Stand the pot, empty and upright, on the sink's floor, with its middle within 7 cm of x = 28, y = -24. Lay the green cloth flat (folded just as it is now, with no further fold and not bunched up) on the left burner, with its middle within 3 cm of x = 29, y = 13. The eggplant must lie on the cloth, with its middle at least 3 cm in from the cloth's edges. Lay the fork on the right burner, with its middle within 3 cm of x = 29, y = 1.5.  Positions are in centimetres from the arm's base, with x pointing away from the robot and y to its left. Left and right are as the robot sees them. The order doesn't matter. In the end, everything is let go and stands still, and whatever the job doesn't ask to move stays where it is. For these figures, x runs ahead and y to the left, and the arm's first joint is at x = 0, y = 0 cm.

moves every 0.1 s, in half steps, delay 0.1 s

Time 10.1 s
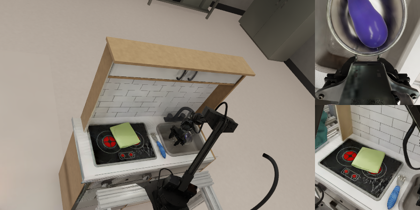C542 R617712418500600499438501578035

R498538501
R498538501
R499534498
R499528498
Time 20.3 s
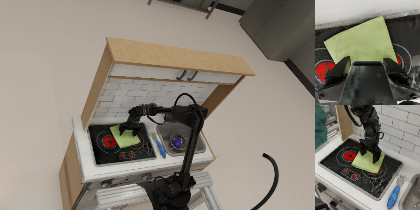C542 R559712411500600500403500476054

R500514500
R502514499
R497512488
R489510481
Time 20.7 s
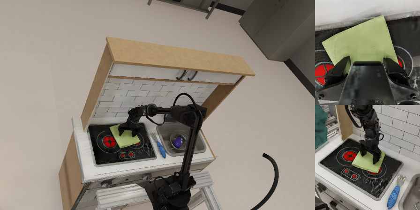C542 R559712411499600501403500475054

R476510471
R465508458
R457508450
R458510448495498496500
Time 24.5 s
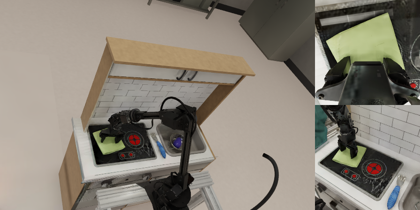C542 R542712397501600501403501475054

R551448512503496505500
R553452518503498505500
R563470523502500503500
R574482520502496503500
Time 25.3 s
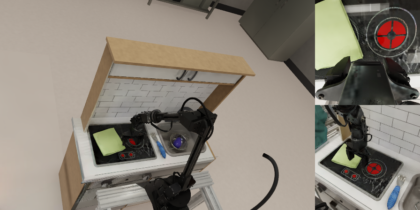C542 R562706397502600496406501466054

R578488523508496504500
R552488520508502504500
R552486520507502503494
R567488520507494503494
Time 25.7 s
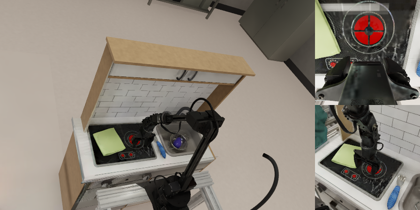C542 R573706398501600496408500462053

R581490520507496503500
R555490518507502503500
R554488519508502502500
R560488518508496502500
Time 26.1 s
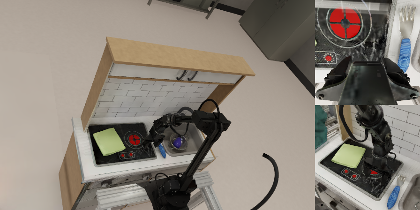C542 R584707400501600495410498457049

R563490518508500502500
R553490518508500502500
R540488514507500500500
R534490511507500500500
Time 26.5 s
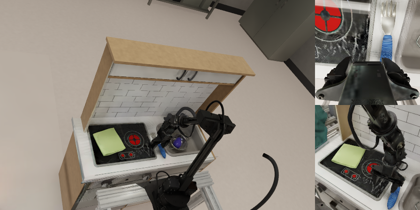C542 R593707401500600496411498454049

R529490512507500500500
R529490512506502501500
R527490511
R524490511506500498500
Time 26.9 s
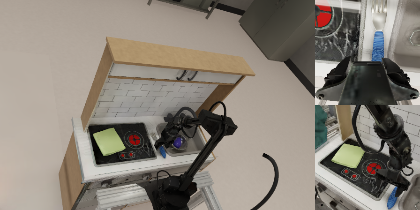C542 R597707401499600496412497452049

R524490511506500498500
R524490511
R521490510507500500500
R516490509507500500500
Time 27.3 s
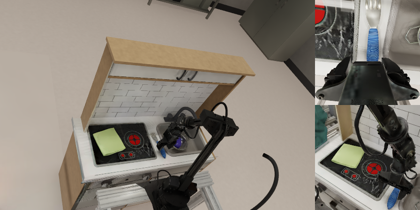C542 R599706401499600496412497452049

R511488509
R509488511507502500500
R509490511506500498500
R509490511
R509490511507502500500
R509488511507502500500
R508488509507500500500
R508490509
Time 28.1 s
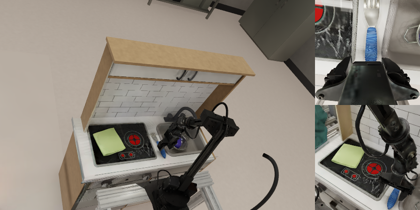C542 R600706401499600496412497452049

R509490511
R509490511
R509488511506502498500
R509488511506502498500
R508490509507502500500
R509490511507502500500
R509488511506502498500
R509488511506502498500
R509490511507502500500
R509490511507502500500
R508488512507502500500
R509488511506502498500
R509488511506500498500
R509488511507500500500
R508488512507502500500
R508490509506502498500
R512504514506502498500
R514516517507502500500
R514528514
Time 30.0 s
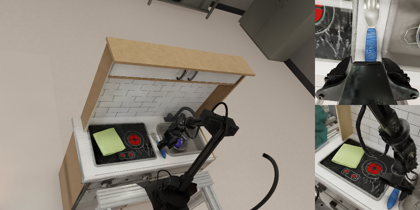C542 R600708402499600497413497452049

R513534513
R512526511
R509516511
R509510511
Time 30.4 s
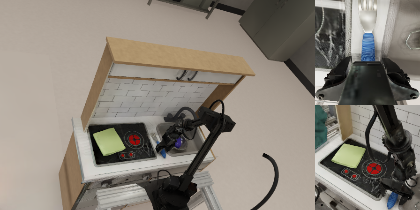C542 R601713403499600498412498452049

R509510506
R509508503500500500460
R508506502500500500460
R507506500500500500465
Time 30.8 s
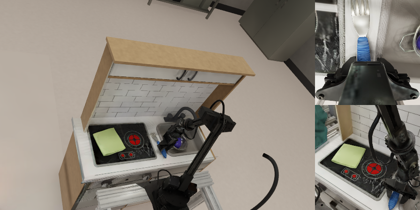C542 R602713405499600501412500453029

R502506496500500500477
R502506496500500500477
R502506496498500501478
R502492496
R502478496
R500458500
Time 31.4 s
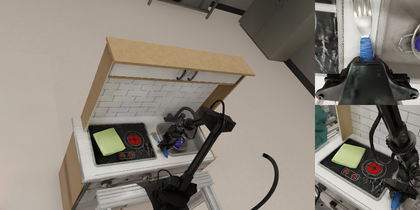C542 R603713405499600501412500453023

R498438501
R493438507506500498490
R489444509509500499490
R494464509507498500490
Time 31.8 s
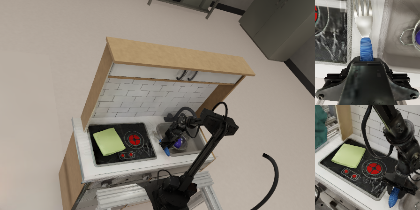C542 R601706403499600497412497452023

R501480509507500500490
R504486507
R504486507
R504486507
R504486507
R504486507
R504486507
R504486507
R504486507
R504486507
R504486507
R504486507
R504486507
R504486507
R504486507
R504486507
R504486507
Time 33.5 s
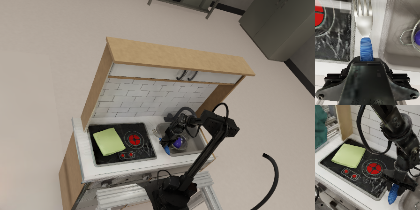C542 R600704404499600498412498452023

R502492503
R502496503
R503498501
hold
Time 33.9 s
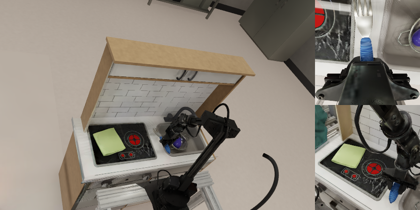C542 R600703404499600499412499452023

R478498500
R453498498
R433500497
R424500498
R433500497
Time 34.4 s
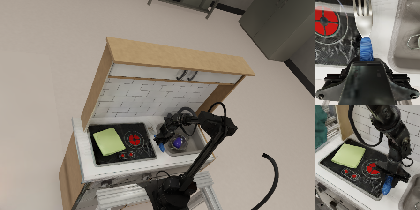C542 R592703404499600500411499454023

R433506497
R431510498
R432510502
R457510500
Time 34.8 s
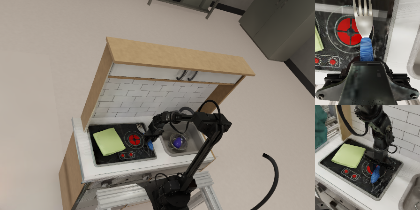C542 R579703403499600500411500453023

R477522501
R485532503
R485532503
R486526504
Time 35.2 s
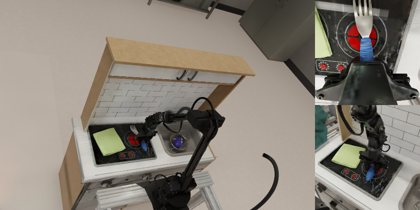C542 R574708402500600498412499452023

R487520506
R492518506
R496518505
R496518505
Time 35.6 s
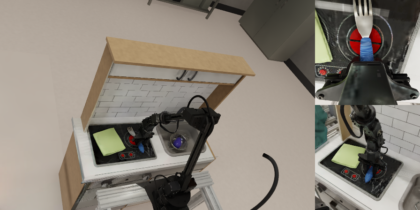C542 R573711402500600498412499452023

R496516505
R496512505
R498514504
R498512504500500500516
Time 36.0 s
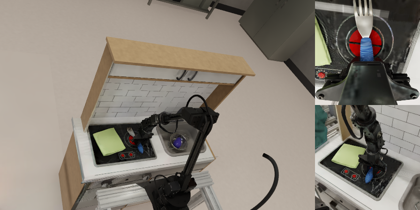C542 R573712403500600499412499452023

R498510504500500500516
R498512501500500500512
R498504504
R496502505
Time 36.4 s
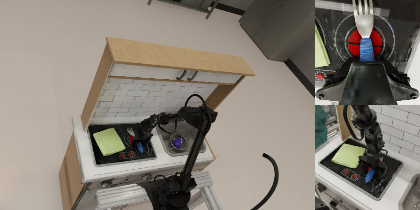C542 R573714402500600498412499452037

R498502504
R496502505
R498502504
R496502505
R496502505
R498504504
R498504504
R498504504
R496502505
R498502504
R498504504
R498502504
R498502504
R498502504
R498502504
R498502504
R498502504
R498502504
R498502504
hold
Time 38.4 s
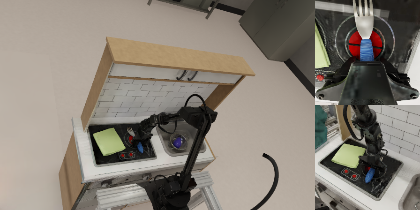C542 R573714403500600499412499452037

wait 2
R500474500
R501448502
R521434510500512500500
R541432521503524501500
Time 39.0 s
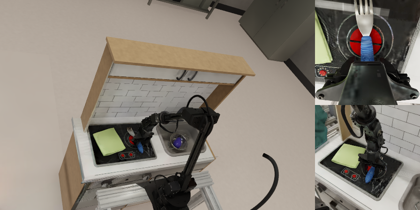C542 R573710402500600498412499452037

R559460528503530501508
R572484532503534501508
R559496520500526500505
R559498520499526498508
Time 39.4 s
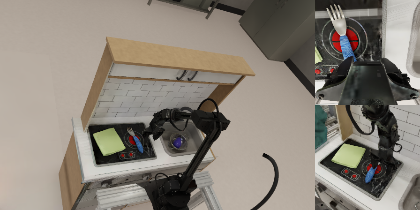C542 R583703408500600500405500468044

R569500524497530499507
R559500520498526501500
R562504517497526499500
R567504518497530499500
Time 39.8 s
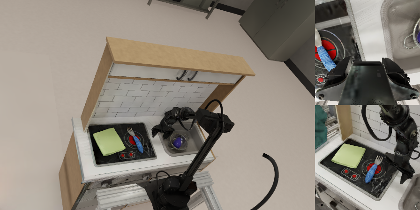C542 R593703413499600502401500485051

R557502517497526499500
R562504517497526499500
R568504519497528499500
R559504513496526501500
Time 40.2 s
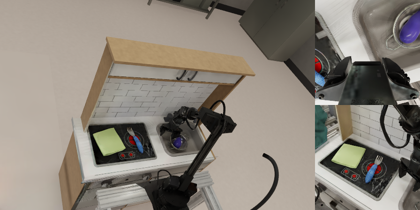C542 R604703418500600502400500502051

R560504515497526499500
R567506518497530499500
R557506513497524499500
R550514510497522502500
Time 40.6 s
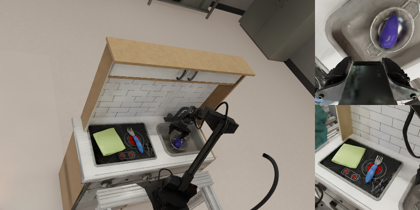C542 R616704422500600502402500520051

R544520509497522502500
R543522507497522499500
R536518503497518499500
R523510502497510499500
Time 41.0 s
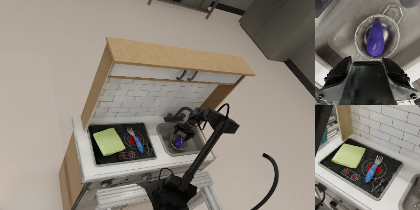C542 R623707425500600502406499533051

R517512501498506501500
R517514501498506501500
R516514499497506499500
R516512499
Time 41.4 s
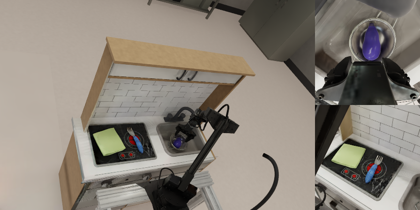C542 R626710426500600501407500537051

R514512500498504501500
R514512500498506501500
R515510497
R511506498
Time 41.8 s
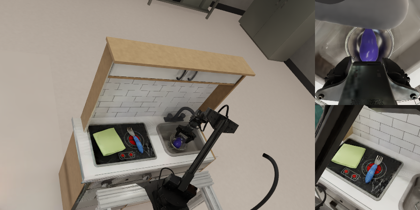C542 R628712426499600500408500539051

R509502499
R509500499
R508500497
R506500498
R506500498
R506500498
R506500498
R506500498
R506500498
R506500498
R506500498
R506500498
R506500498
R505500497
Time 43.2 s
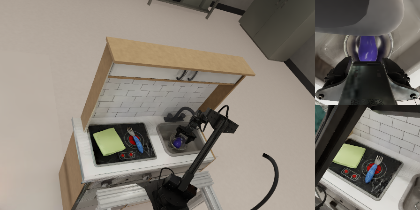C542 R628713426499600499408500540051

R503500498
hold
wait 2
R499516498500504500500
R496532501500506500500
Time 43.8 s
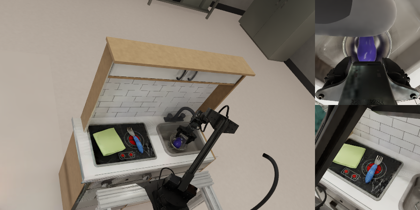C542 R629713426500600500409500541051

R494546499
R494552499500504500500
R494540499
R496528501
